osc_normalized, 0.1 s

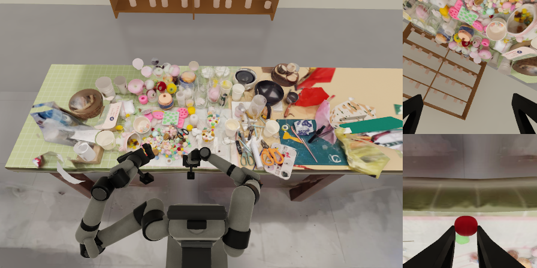R 406 41 16, 14 0 -99, 0 100 0, 23. L 273 241 473, 78 -1 -63, -30 87 -39, 89. Camera -143 -7 1348, 50 -1 -87, 1 -100 1

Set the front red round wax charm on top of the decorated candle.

[0.005, 0.007, 0.095, 0.001, -0.003, 0.004, 0.63, 0.000, 0.000, 0.000, 0.000, 0.000, 0.000, -0.99]
